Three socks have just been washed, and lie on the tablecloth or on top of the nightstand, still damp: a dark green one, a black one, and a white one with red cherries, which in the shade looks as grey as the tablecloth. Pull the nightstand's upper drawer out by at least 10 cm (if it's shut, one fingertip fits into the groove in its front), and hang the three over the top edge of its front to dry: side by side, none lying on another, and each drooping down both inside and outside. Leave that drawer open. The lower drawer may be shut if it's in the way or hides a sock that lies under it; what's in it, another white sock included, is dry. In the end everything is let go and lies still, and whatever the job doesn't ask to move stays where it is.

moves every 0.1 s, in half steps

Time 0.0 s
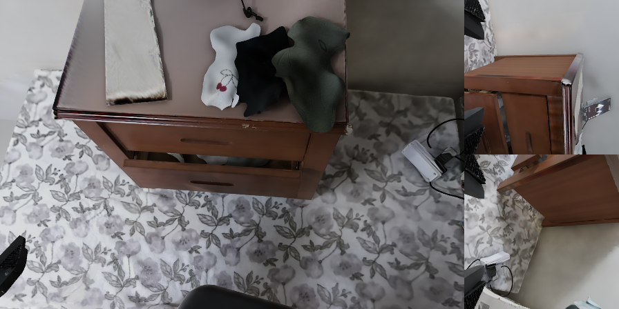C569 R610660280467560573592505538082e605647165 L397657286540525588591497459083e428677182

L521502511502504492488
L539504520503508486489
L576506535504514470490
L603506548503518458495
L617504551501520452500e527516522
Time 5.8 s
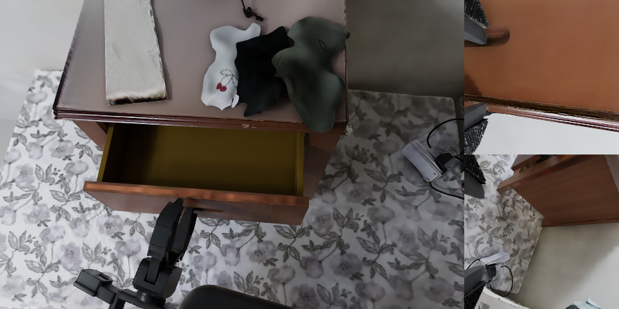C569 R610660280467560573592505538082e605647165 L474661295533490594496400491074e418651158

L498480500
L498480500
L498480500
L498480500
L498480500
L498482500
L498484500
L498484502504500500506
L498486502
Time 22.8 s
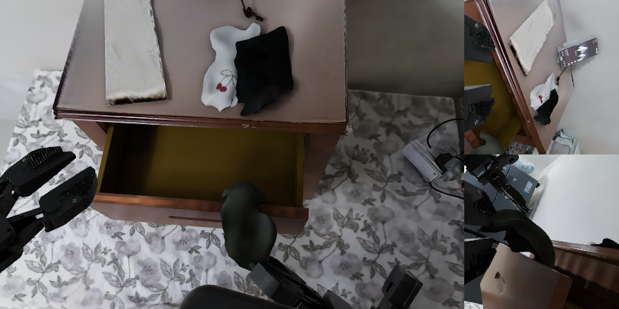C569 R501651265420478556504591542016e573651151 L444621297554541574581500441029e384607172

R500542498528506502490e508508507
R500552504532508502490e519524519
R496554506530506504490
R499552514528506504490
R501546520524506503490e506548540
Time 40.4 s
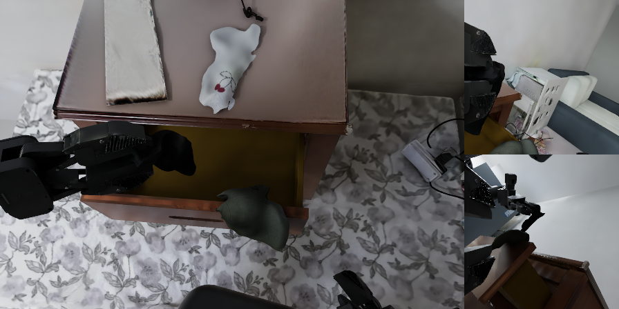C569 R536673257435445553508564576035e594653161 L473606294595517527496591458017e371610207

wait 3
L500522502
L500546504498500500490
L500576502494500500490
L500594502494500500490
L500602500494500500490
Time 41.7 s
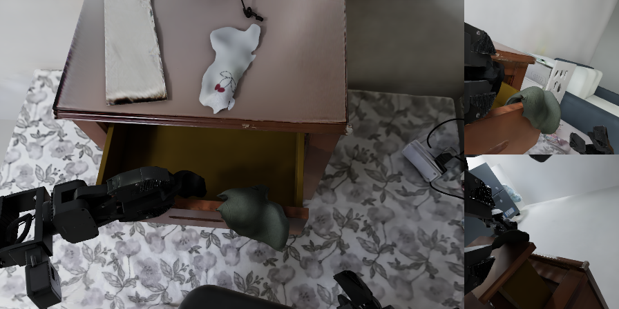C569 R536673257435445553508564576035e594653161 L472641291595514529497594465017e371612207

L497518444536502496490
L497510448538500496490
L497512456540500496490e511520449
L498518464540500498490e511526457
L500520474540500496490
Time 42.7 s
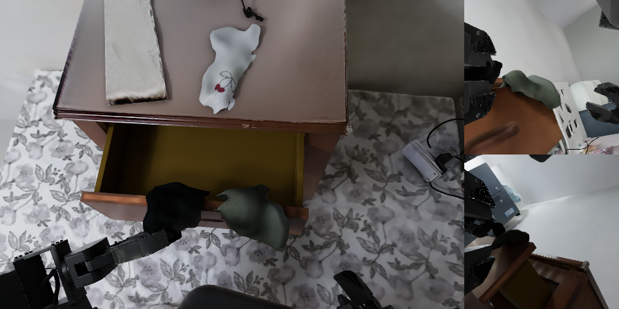C569 R536673257435445553508564576035e594653161 L471653277594482528504590542017e374620196

L504532500536500498490
L504526500528500498490
L504512500514502497490
L502506500
hold
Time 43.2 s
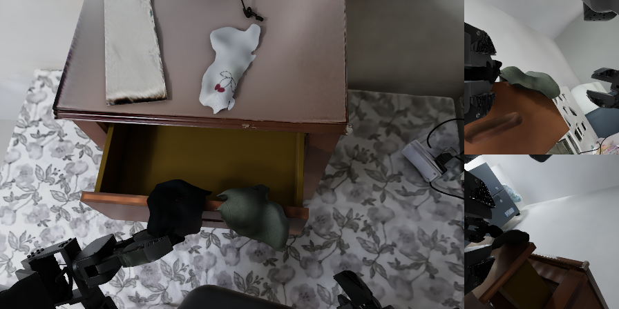C569 R536673257435445553508564576035e594653161 L471657276594477524506582556017e372622202

hold
hold
hold
hold
hold
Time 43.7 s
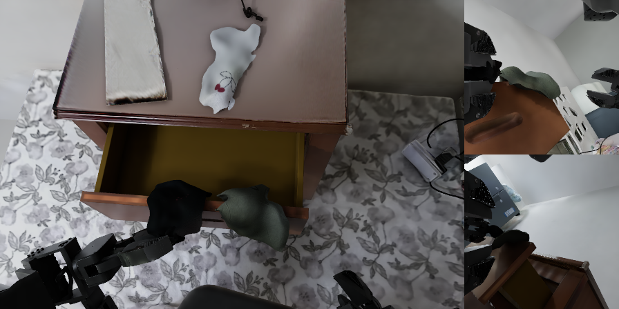C569 R536673257435445553508564576035e594653161 L471657277594477524506582556017e372622203

hold
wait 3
L500500498500500500518
L500500498500500500518
L498500498500500500515
L498502496500500500507
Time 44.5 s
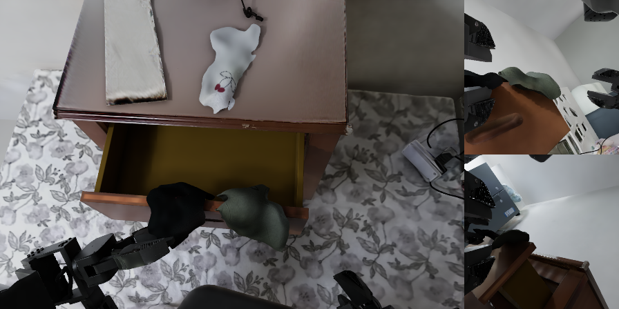C569 R536673257435445553508564576035e594653161 L471657276594476524506582556032e372622202

L487510483
L474520472
L468526468
L470526466
L483516479
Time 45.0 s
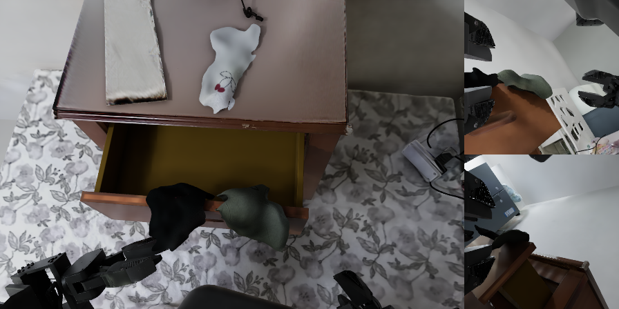C569 R536673257435445553508564576035e594653161 L465661270594476524507582557034e374621196

L494508494
hold
hold
hold
hold
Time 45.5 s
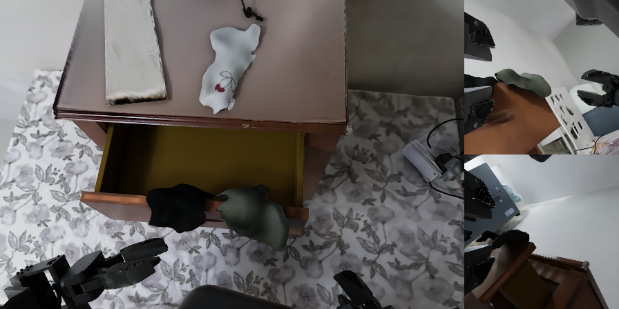C569 R536673257435445553508564576035e594653161 L465662269594476524506582557034e374621195

hold
hold
hold
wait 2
L498484498490500503524
L496470496480500503524
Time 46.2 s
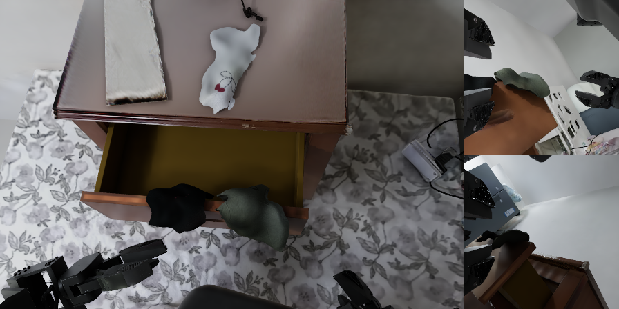C569 R536673257435445553508564576035e594653161 L464660269595479525505586552045e374620193

L496448500472500502518
L500438500464502502508
L506432502462506500500
L510432501462508498500
L518434505464512496500
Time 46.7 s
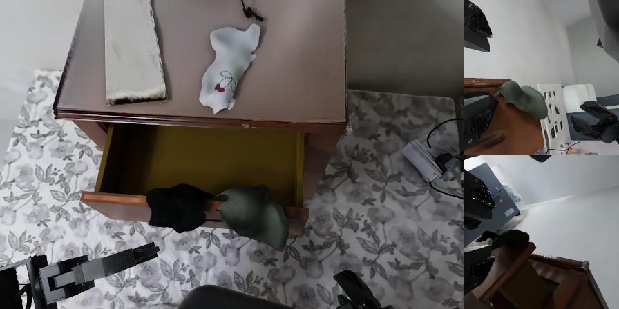C569 R536673257435445553508564576035e594653161 L466645269596488526507598519057e375613189

L524438507464514494500
L533442512465516492500
L539444516465518488500
L541450522465518490500
L540456528465516492500
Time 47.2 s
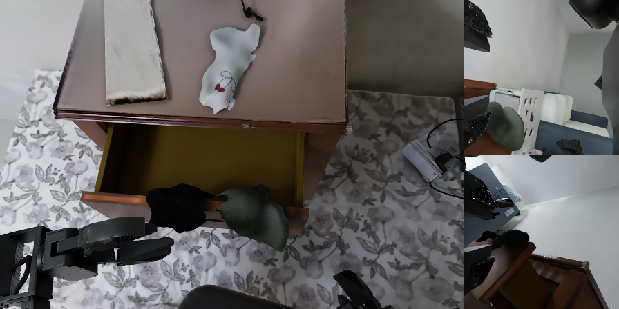C569 R536673257435445553508564576035e594653161 L474631274598488517515598484057e372611203

L534464532466510496500
L528470536466508500500
L523476543466506502500
L519480547466504506500
L515484549467502510500
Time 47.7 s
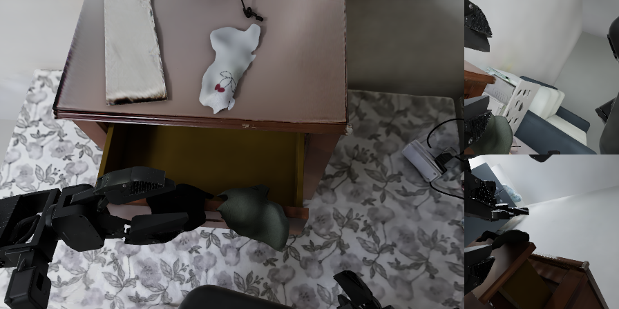C569 R536673257435445553508564576035e594653161 L480625283599495514511589456057e370612214

L511484553467500512500
L510488562463498518500
L510490568461498522500
L512486569463498520500
L514488573465498520500
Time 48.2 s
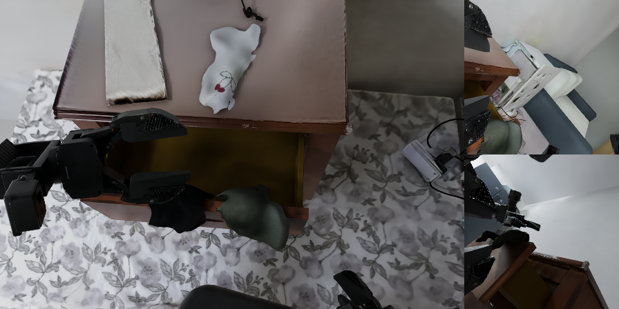C569 R536673257435445553508564576035e594653161 L483624302597520513497566425057e371612226

L521494585467500520500
L530494592469500518500
L531496574481500509500
L529498552492500504500
L516504527
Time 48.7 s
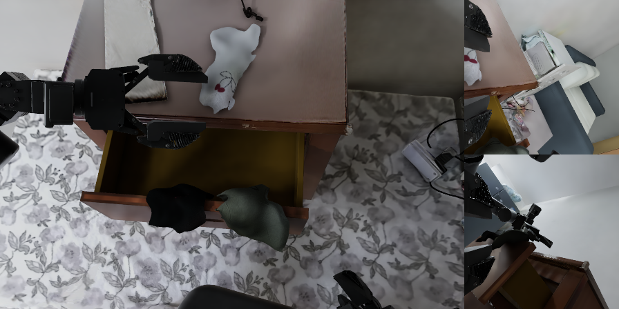C569 R536673257435445553508564576035e594653161 L488624320594532509491550414057e377614245

L508500506
hold
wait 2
L508510502490502497492
L514518503482504493492
L516538507473504492494
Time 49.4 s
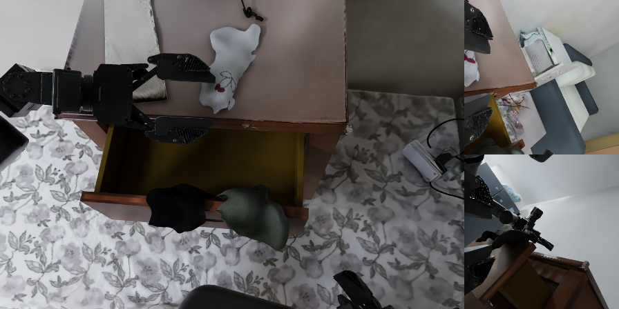C569 R536673257435445553508564576035e594653161 L491627321595530505491543410052e378615249

L518552507471506490500
L512548499490504493500
L504540494508500498500
L497524484532500498500
L497518476548500495500
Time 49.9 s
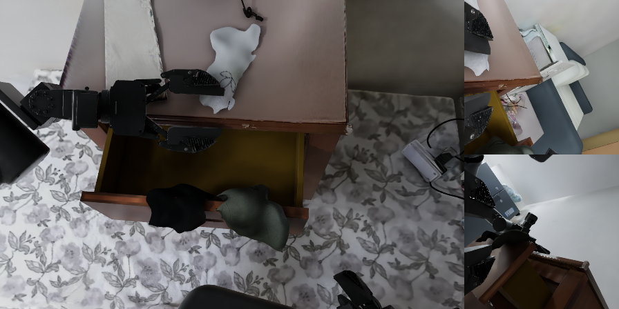C569 R536673257435445553508564576035e594653161 L493635321597526504491546412051e379618250

L496516472556500495500
L494518470558502494500
L494514472554502495500
L497512476550500495500
L497500488536500498500
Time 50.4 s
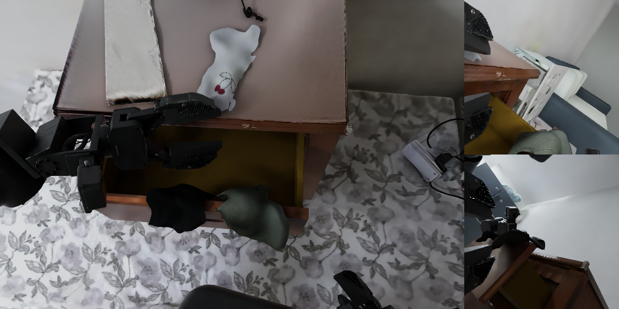C569 R536673257435445553508564576035e594653161 L492637314598515515495586449051e376620243

L498490498524502499500
L498486504514500497500
L500496502
hold
hold
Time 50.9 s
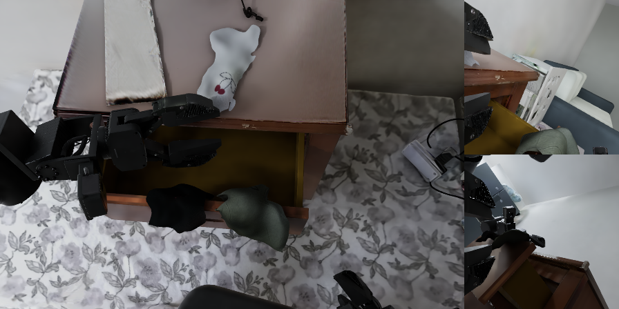C569 R536673257435445553508564576035e594653161 L492636314598512516496590457051e376620243

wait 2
L500496504490498505500
L500492508480496507500
L499480514467492510500
L499478518455488515500
L501474518455488515500
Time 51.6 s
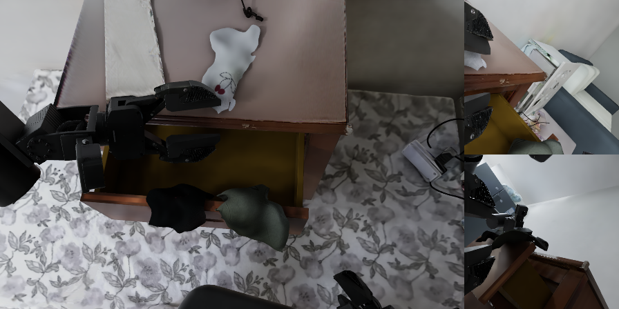C569 R536673257435445553508564576035e594653161 L491634318595527517491573432051e376617243

L501474516457490513500
L503480514457492513500
L505486514459492513500
L505504510472496508500
L502522508482498503500
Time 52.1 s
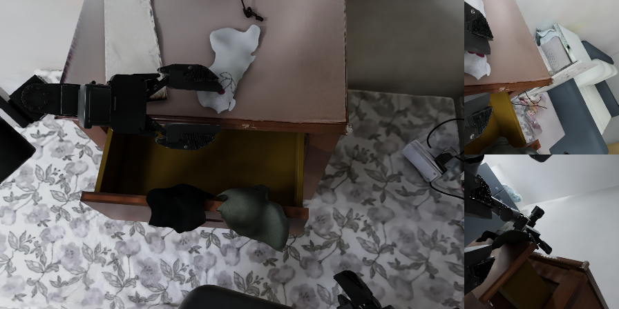C569 R536673257435445553508564576035e594653161 L492633321590541512491545411051e378613248

L500532504490498503500
L500528500
L500516500
L500510498
L497508490508500500500
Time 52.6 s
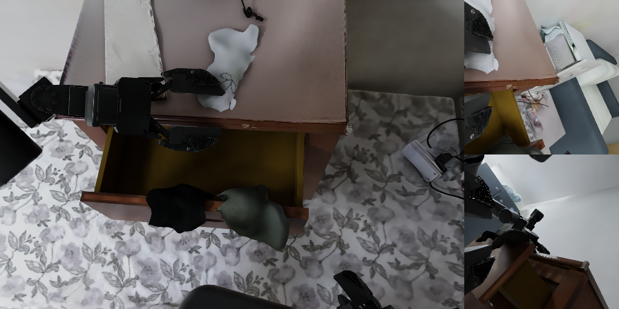C569 R536673257435445553508564576035e594653161 L492637322590542512491544411051e378614248

L497510484520500497500
L496514474536502496500
L496518470548504493500
L496518468554506491500
L494518470557506488500
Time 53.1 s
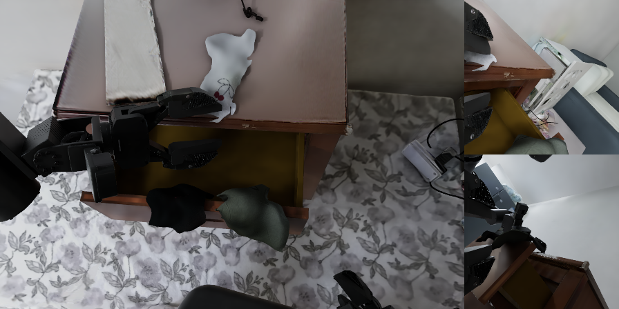C569 R536673257435445553508564576035e594653161 L492638316593527525494578438051e374616239

L497516478544506491500
L495516484528506496500
L496502498518502499500
L496492506510500499500
L498490506
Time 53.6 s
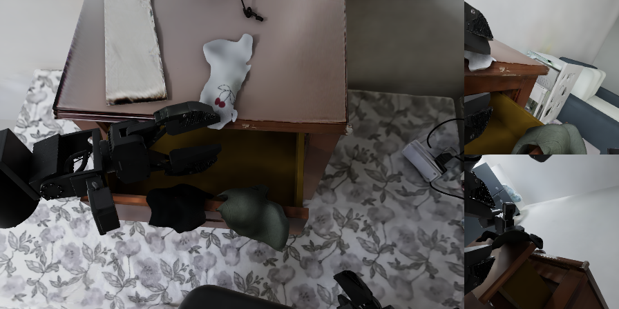C569 R536673257435445553508564576035e594653161 L491639314595519527495589455051e374617237

L498494504
hold
hold
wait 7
L500494498494492496491
L500488496485486491491
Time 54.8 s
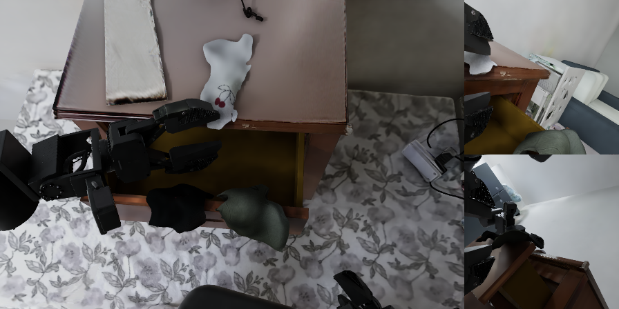C569 R536673257435445553508564576035e594653161 L491637315594517530499588453047e373617235

L498480492473474484493
L497478490465462480500
L499478486461460478500
L501476488460460476500
L500476494465464480500
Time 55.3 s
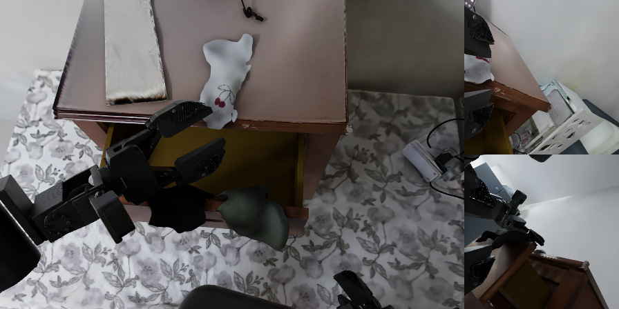C569 R536673257435445553508564576035e594653161 L490631314582514556535566433043e371613225

L502480496469468482500
L500482500473470484500
L504486500473474486500
L504486504475476485500
L506486506477476485500
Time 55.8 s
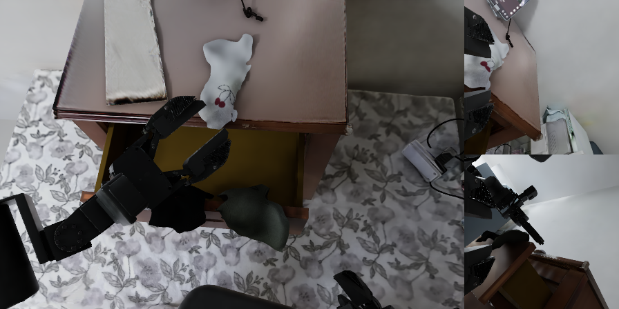C569 R536673257435445553508564576035e594653161 L489627317566519573562540433043e372612230

L505490510475476485500
L507492512475476485500
L503492520473472484500
L505496522471470482500
L506500526469468480500
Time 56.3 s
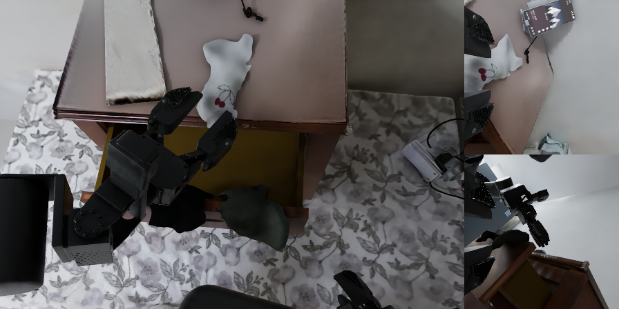C569 R536673257435445553508564576035e594653161 L489626322548530583584513447043e377611245

L508508526467468480500
L509522517479482489500
L508534507492494496500
L500540502
L502536500
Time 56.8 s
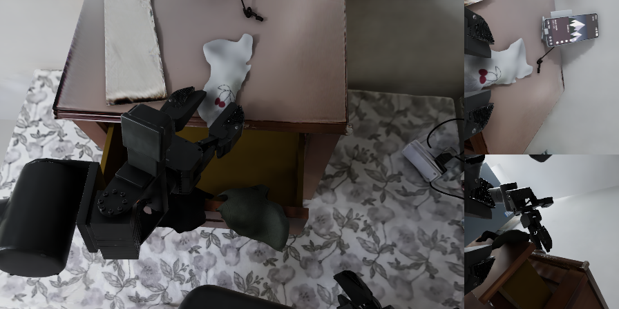C569 R536673257435445553508564576035e594653161 L490631326540536584590501457043e381613254

L502528498
L502524496
L502516496
L502514494
L500512494
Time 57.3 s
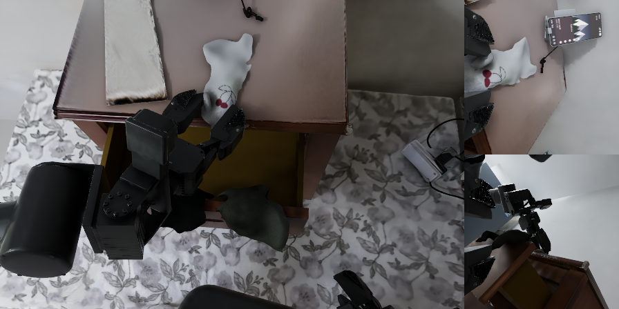C569 R536673257435445553508564576035e594653161 L490634326540536585590501457043e381614254

L500512494
L500512494
L500512494
L502510496
L502510496
L500510496
L500510496
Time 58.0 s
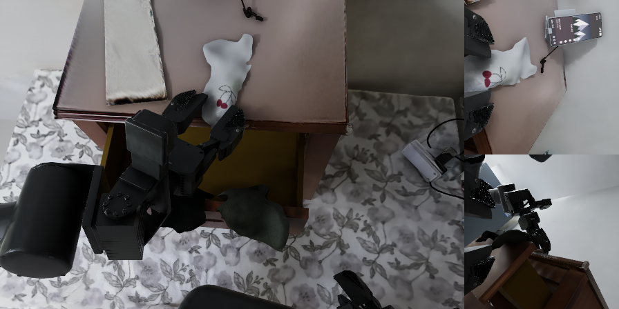C569 R536673257435445553508564576035e594653161 L490634326540536584590501457043e381614254

L502510496
L502510496
L500510496
L500510496
L502510496
L500506494496500500490
L498502492496500500490
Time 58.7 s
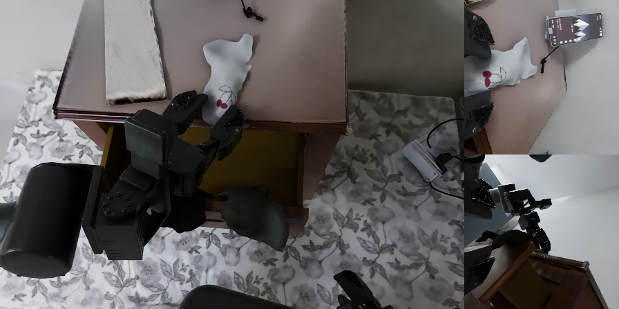C569 R536673257435445553508564576035e594653161 L490633326540536584590500457040e381614254

L497500490498502500481
L497502490498502502481
L500504492498502502481
L502508494498502500481
L502510494498502500482
